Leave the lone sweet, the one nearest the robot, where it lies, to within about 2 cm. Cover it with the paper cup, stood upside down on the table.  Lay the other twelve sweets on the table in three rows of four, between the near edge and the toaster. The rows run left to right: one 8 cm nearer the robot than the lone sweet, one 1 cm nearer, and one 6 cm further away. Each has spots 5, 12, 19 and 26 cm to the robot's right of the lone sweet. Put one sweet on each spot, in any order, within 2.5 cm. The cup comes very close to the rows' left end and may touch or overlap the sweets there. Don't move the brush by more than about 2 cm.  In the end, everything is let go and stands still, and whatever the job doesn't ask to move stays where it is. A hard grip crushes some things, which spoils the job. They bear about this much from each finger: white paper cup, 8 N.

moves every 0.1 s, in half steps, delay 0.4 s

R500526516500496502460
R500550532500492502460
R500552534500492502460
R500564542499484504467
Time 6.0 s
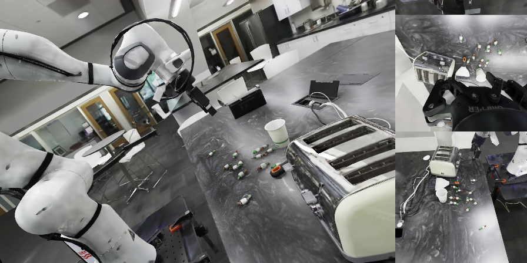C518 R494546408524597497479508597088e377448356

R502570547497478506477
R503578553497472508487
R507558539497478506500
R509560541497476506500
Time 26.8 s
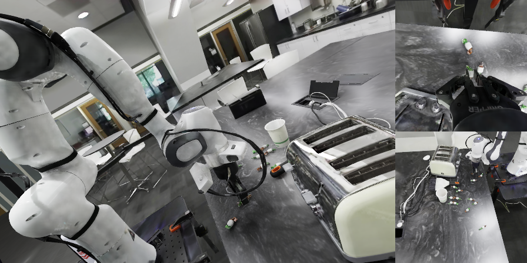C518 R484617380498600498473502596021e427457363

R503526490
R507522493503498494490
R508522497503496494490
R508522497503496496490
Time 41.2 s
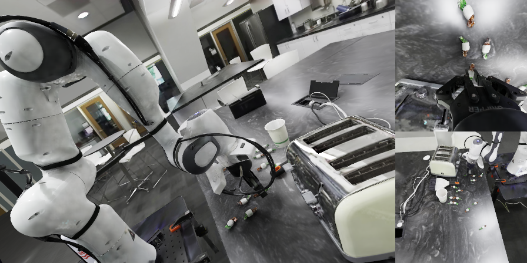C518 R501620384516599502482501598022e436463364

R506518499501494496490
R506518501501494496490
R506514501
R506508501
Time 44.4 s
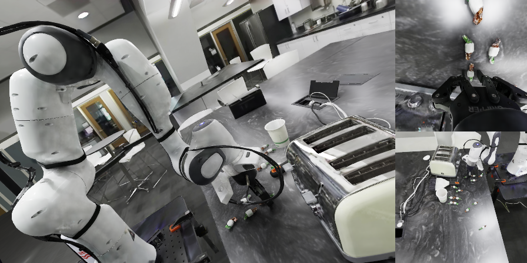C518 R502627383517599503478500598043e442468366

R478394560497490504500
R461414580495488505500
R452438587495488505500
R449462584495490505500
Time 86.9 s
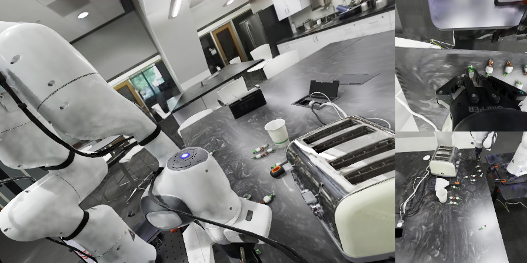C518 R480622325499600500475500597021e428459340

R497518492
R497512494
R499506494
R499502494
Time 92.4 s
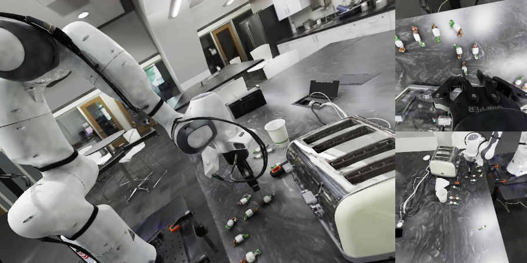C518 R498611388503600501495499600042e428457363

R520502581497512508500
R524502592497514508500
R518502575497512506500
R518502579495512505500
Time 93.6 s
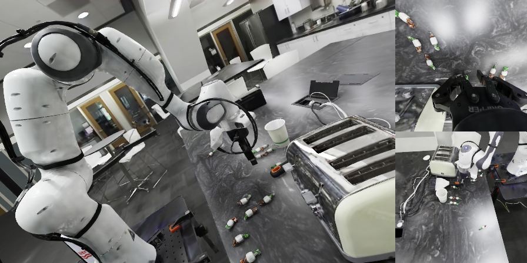C518 R507611423502600502507498600042e436465376

R516514565493510505500
R516514563493510505500
R515512558493508505500
R510510546495508505500
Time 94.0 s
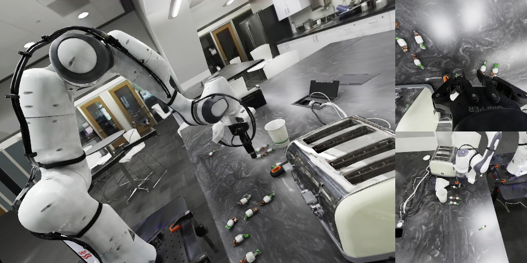C518 R510611433502600502510497599042e438469379

R507514535495506505500
R505516525493506505500
R501518522493506505500
R499516522493506505500
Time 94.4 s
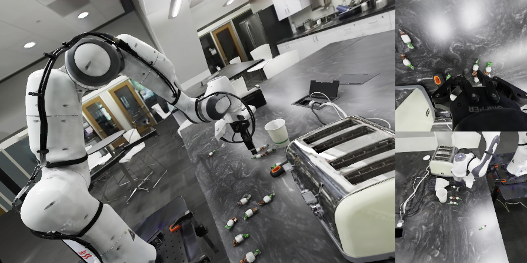C518 R513613441502600502512498599042e441472383

R499516522494506503500
R499514522494504503500
R499514520496504503500
R498510518496504503500
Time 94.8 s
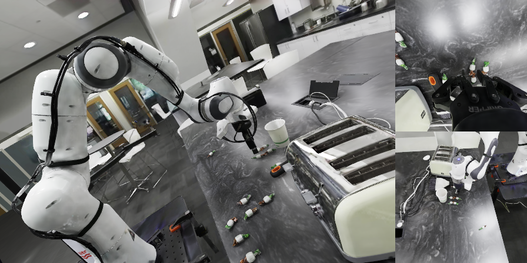C518 R514615444501600502513498599042e443475385

R498506514496506503500
R496502512496506503500
R495500509496506503500
R495498509496504503500
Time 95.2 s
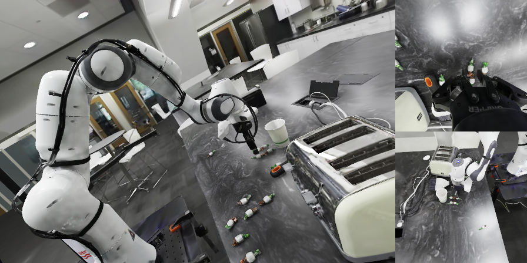C518 R515617446501600502513498599042e444477387

R495498509496504503500
R495498509496504503500
R493498507496504503500
R493500507496504503500
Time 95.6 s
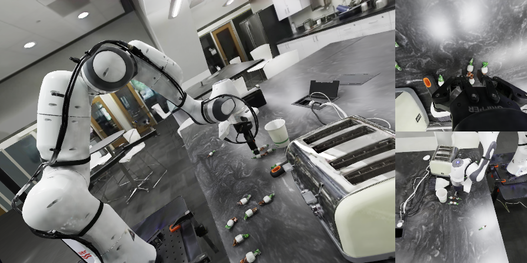C518 R515618446501600502513498599042e444478387

R493500507496504503500
R493500505496504503500
R496500503496504503500
R496500503496504503500
R496500503496504503500
R494498503496504503500
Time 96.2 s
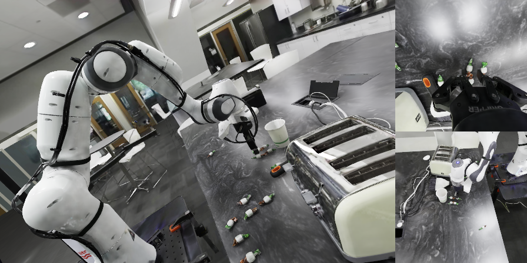C518 R515618447501600502513498599042e444478387

R494498503496504503500
R494498503496504503500
R494498503496504503500
R494498503496504503500
R494498503496504503500
R496500503
R497500504
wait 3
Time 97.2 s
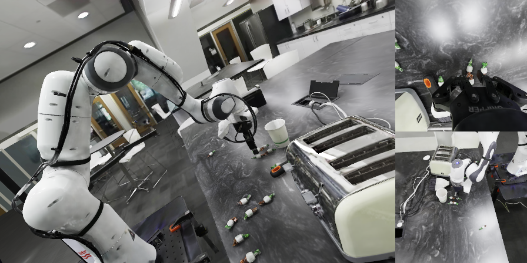C518 R514618447500600500515500599042e444478388

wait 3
R502514502
R504530503500504500500
R505542505
R507550507
R509546509
R513540512
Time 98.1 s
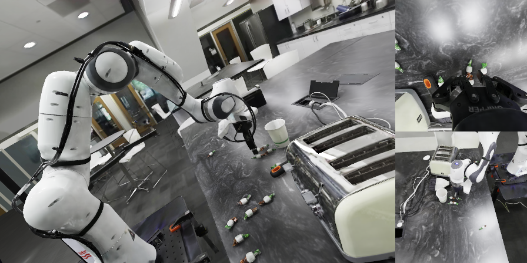C518 R514619447499600499515501599042e444479389

R513524512505500495460
R513512512505500495460
R511504509505500495461
R509500509505500495471
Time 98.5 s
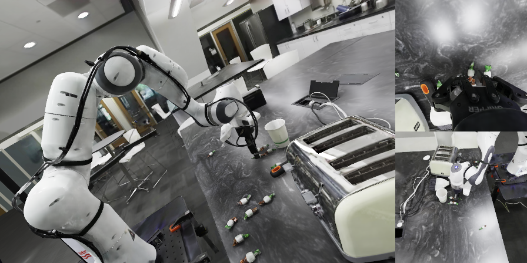C518 R514625447498600498517503599042e446483390

R507500507505500495480
R507502507505500495480
R505502507504500497480
R505502507
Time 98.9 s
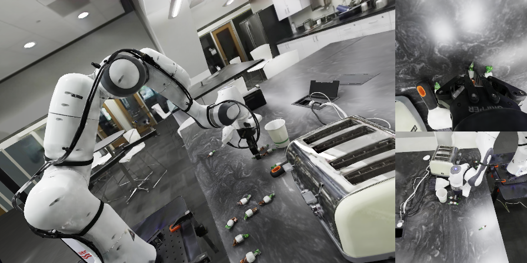C518 R514627447498600498517503599021e448485391

R505502507
R505502507
R505502507
R504470503
R501438496
R487412460502492498490
R472394424500486500490
R455412393500482502490
R443434378499482504490
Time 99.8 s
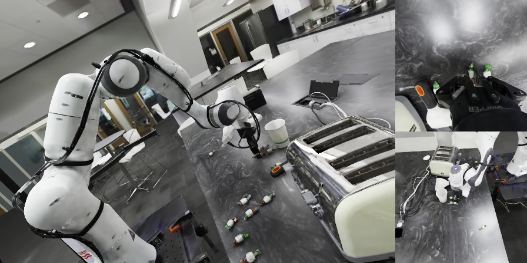C518 R516626448499600499517501599021e447484391

R435456379499482504490
R443472414501486504490
R444480420504486503490
R446482420504484503490
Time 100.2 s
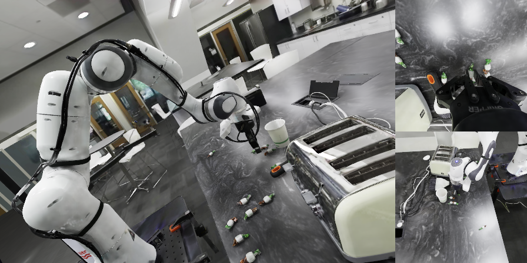C518 R517616441502600499513501599021e444477386

R445482408504482501490
R455480426504486501490
R454478421504486501490
R452478419504484501490
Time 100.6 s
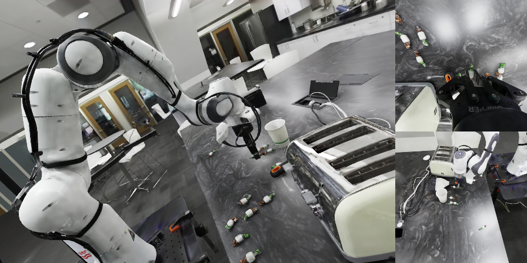C518 R512614428500600498508502600021e440470380

R449480411504484501490
R457480428504486501490
R455480426504486501490
R454478423504486501490
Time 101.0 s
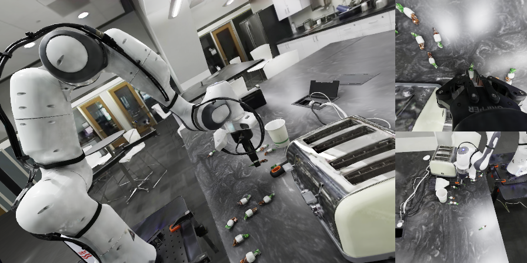C518 R508614416500600498502502600021e438466375

R451480413504484499490
R457480430504488499490
R455480428504488499490
R454480423502486500490
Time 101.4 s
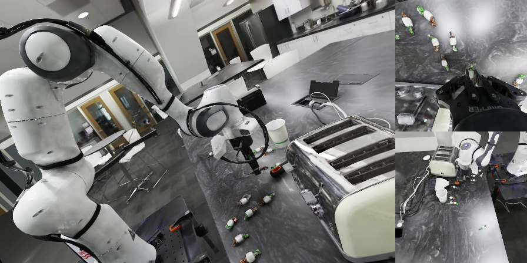C518 R505614405499600498497502600021e435463370

R451480413502484500490
R458480432504488499490
R459480428504488499490
R458482424504486499490
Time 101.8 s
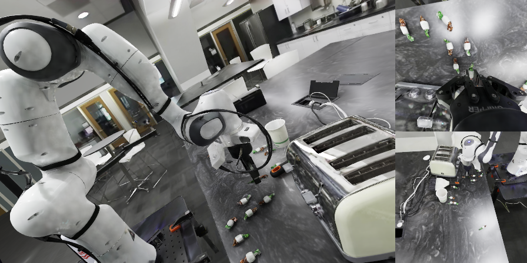C518 R501614394499600498492502600021e433461366

R453484413502484498490
R460484432502488498490
R460494432502488498490
R461504430502486498490
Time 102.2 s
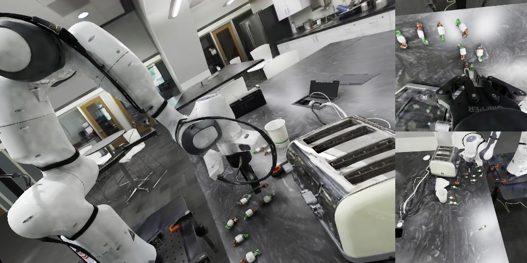C518 R497614383499600498487501599021e430459362

R461512426502484498490
R467508441502488498490
R474518454503490496490
R480526471503492496490
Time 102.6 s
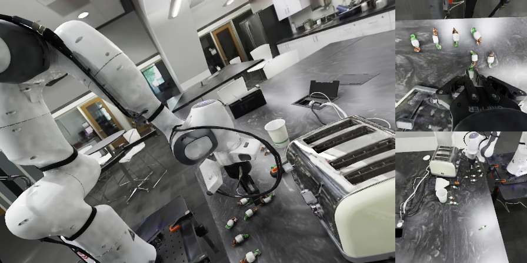C518 R494615372499600499481501598021e429457358

R483534478502492498490
R484536480500492500490
R488530482500492500490
R492524487500492498490
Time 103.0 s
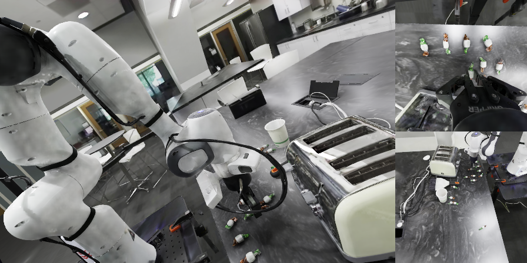C518 R490617364499600499478501597021e429458355

R497520494500494498490
R499518496500494498490
R500518498
R500520498
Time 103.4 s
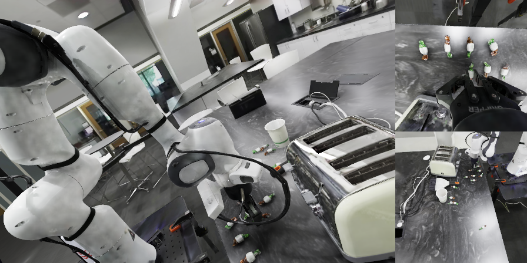C518 R488622362499600499477500597021e433460354

R500516498
R501510496
R501504496
hold
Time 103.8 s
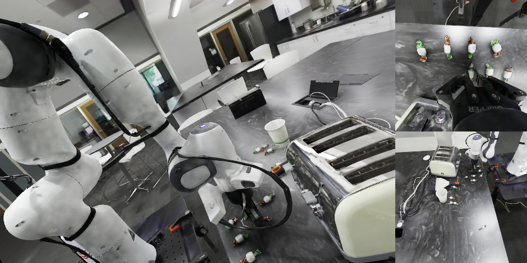C518 R488625362499600500476500597021e436462354

hold
hold
hold
hold
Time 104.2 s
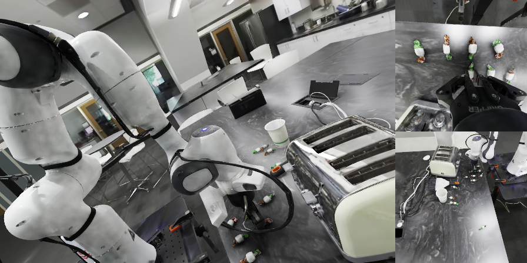C518 R488627362499600500476500597021e438463354

hold
R496500499500498500522
R496500501500500500522
R496500501500500500522
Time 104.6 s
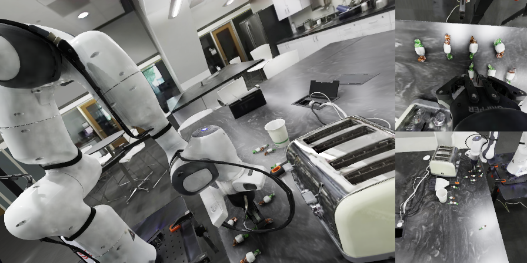C518 R488627361500600500475500597021e438463354

R496500501500500500513
hold
R496500499
R496500499
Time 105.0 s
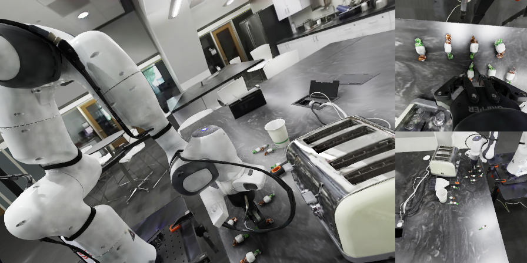C518 R489627361500600500474500596033e438463354

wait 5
R497464504
R497430508
R490406545500498500500
R475390579500494502500
R465410598499494504500
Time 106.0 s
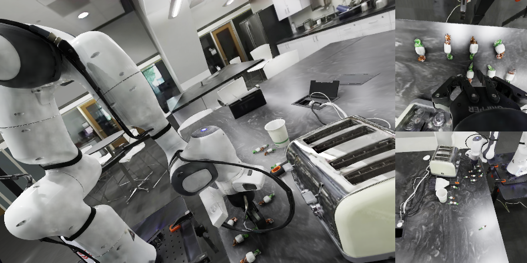C518 R488627361500600500474500596042e437463355

R458436601499494504500
R457462595497496504500
R465478570
R469486571497500506500
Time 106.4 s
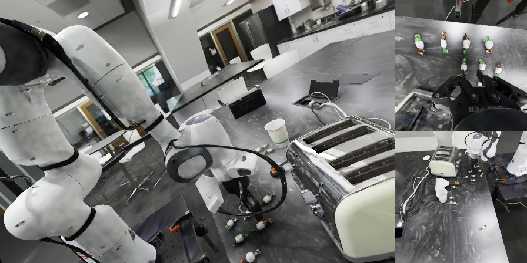C518 R489616371502600500469500595042e429458357

R472488573497500506500
R473488585497498506500
R479488570
R480488574497500504500
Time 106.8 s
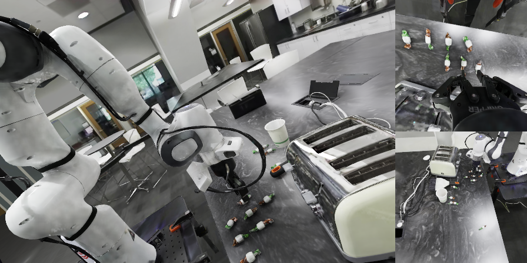C518 R485613383502600501465500594042e423455361

R484488579497498504500
R482490588496498503500
R486492575495498505500
R486494579495498505500
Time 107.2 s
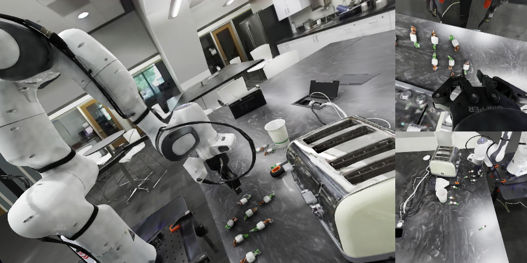C518 R481613394502600501463499593042e422455364

R485498583495498505500
R484500593497498506500
R486502577497500506500
R486502579495500505500
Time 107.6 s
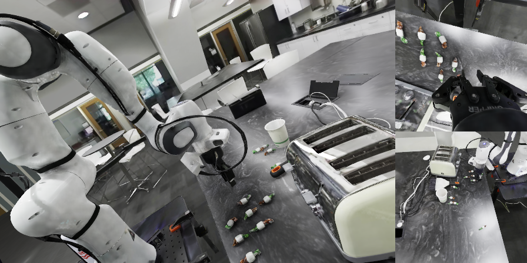C518 R478612405502600501459500591042e421455368

R485502583495498505500
R484500593495498505500
R486500579495498505500
R485502581495498505500
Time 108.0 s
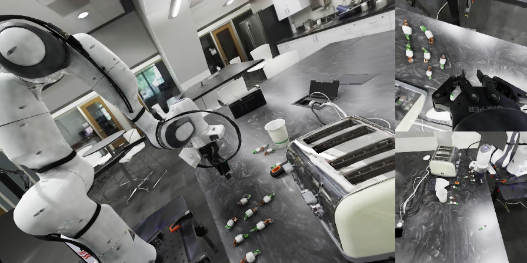C518 R475611418502600502456499590042e422456372

R487502585496498503500
R484502595496498503500
R486502579496500503500
R485502581495500505500
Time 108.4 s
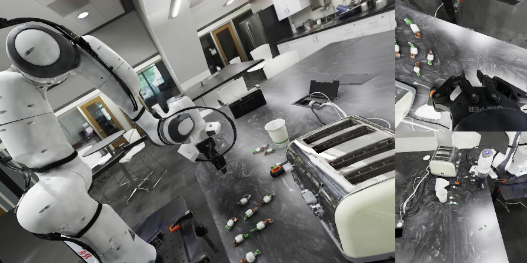C518 R473611429502600502453499588042e423457375

R485502585495498505500
R484502595493498505500
R488502579494500503500
R485504583494500503500
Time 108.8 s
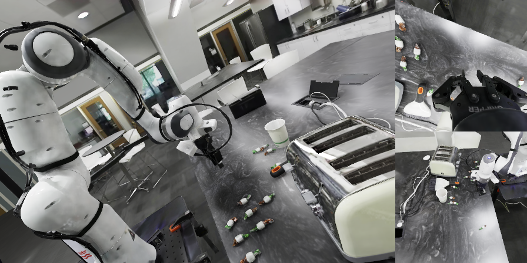C518 R471611440502600502450499587042e424459379

R485504587496498503500
R484504595496498503500
R488502579496500503500
R485502583494500503500
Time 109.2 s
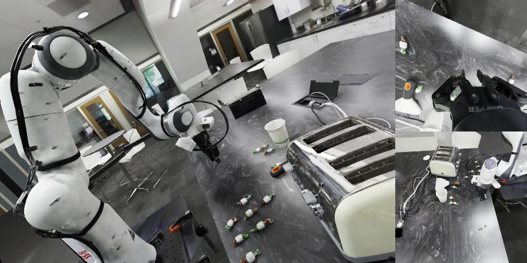C518 R468611452502600502447499585042e425461384

R485502587494498503500
R483502597494498503500
R485504581496500503500
R485504583495500505500
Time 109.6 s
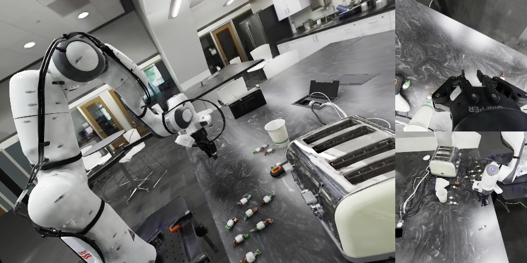C518 R466611464502600502444499583042e426464389

R485506587494498503500
R483504597494498503500
R483504583494500503500
R483508581496502503500
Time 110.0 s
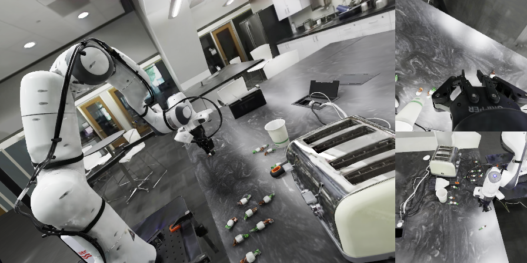C518 R463611476502600502441499581042e427468394

R486512575496502503500
R489514571494504503500
R489514565494504503500
R493510552494504503500
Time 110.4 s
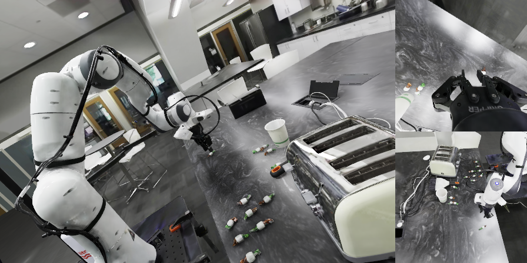C518 R461611487502600502438499579042e428472400

R495514540496504503500
R498516530496506503500
R499518524494506501500
R497518522494506501500
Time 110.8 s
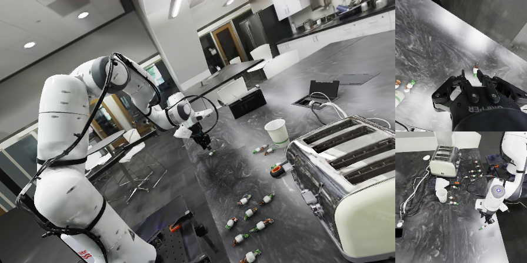C518 R458613496501600502437499578042e428477404

R497516522494506501500
R497516520494506501500
R500514518494506501500
R500512514494506501500
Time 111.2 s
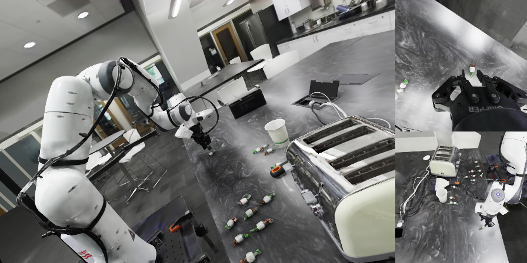C518 R458615500501600502437499577042e429480407

R501506510494506501500
R503504506494506501500
R503500504494508501500
R502498502494506499500
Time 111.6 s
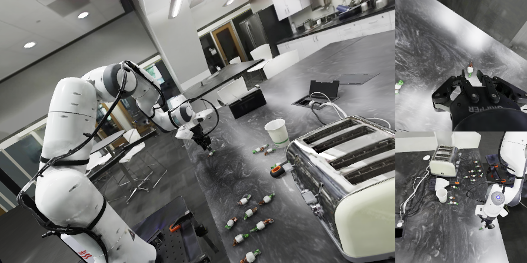C518 R457617503500600502437498577042e430483409

R502498502494506499500
R500498502494506501500
R502498502494506501500
R502498502494506501500
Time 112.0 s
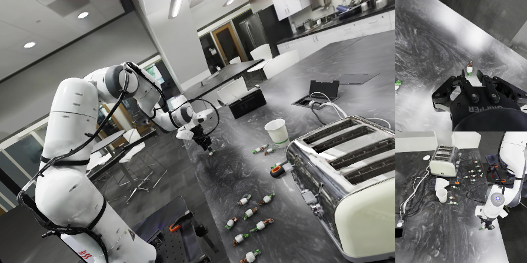C518 R457618503500600502437498577042e430484410

R501514504494504501500
R503528506494502501500
R503542508494502501500
R504548513
R504544517
R506538519
R506524517498502500460
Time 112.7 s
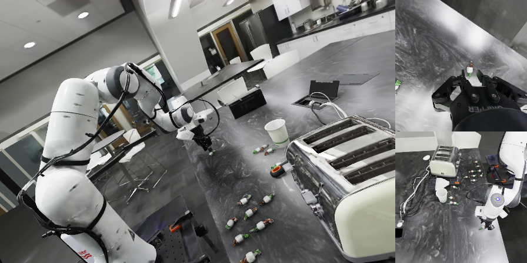C518 R457620503500600502436499577042e430485410

R506512515500502500460
R506504513500504500461
R504500513500504500471
R504500513500504500480
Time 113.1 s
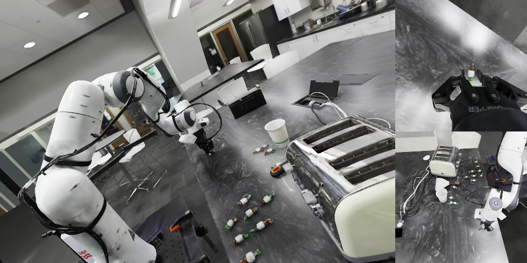C518 R457626504500600500436500577041e431489412

R503500510500504500480
R503500510500504500480
R503502510
R503502510
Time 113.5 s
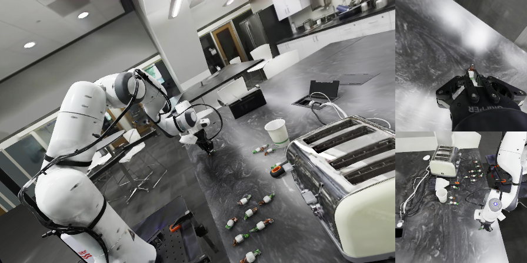C518 R458627504500600500436500577021e432490413

R503502510
R503502510
R503468506
R504436501
R509412461498506500490
R511396419496508501490
R509412384496510503490
R506436366493512505490
R498458361495510507490
R488474394497506508490
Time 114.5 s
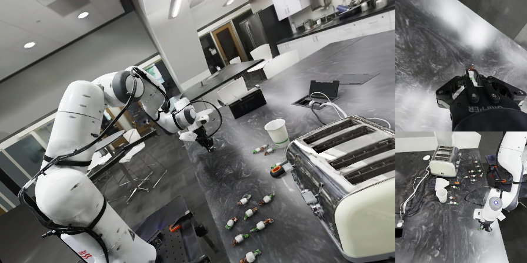C518 R460621506502600502436500577021e431488411

R487480401501506506490
R489482402501506506490
R494482394501506504490
R493480412501504504490
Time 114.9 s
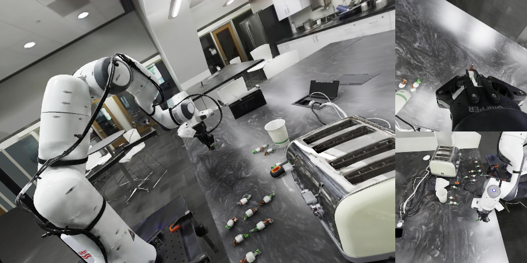C518 R465614491503600499440502580021e430477403

R496480409501504504490
R497480403501506504490
R500480393501506504490
R498480411502504502490
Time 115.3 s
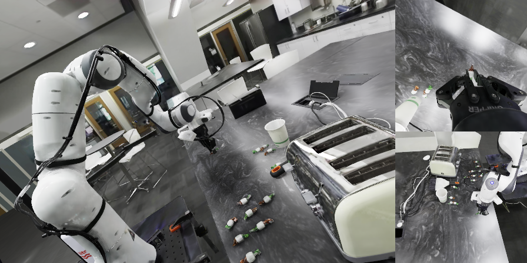C518 R467614479502600499443502582021e430472398

R500480407502506502490
R500480405502506502490
R504482396502506502490
R502482411
